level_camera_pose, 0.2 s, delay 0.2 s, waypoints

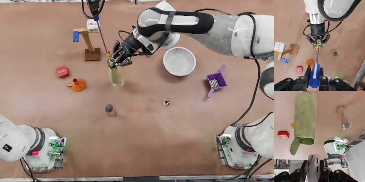R -119 760 406, -71 59 -37, 43 -5 -90, 26. L -132 423 409, 1 100 0, 39 0 -92, 18. Camera 1055, -1 94 33, 100 1 0
R470690352429559463543495410026 L467606352501600500539500408018

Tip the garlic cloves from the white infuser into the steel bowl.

R470689352429559463544497410000 L467607353500600499540500409000
